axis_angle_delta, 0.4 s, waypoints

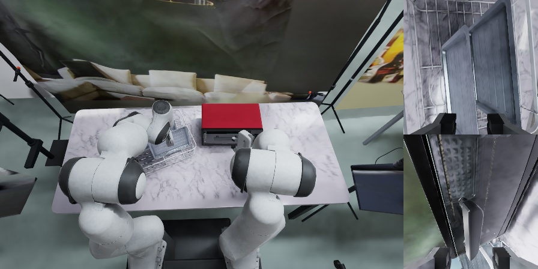R 446 -224 172, 72 61 -33, -43 2 -90, 37. L 513 121 212, 20 7 -98, 94 26 21, 28. Camera -113 -40 1241, 50 -2 -87, -4 -100 0

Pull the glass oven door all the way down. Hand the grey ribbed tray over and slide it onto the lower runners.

right position: 0.2 0.2 -0.4; rotation: -0.47 -0.68 -0.56 0.4; gripper: 3.8
left position: 0.9 0.1 -2.3; rotation: 0.00 -0.11 0.99 5.6; gripper: 3.0
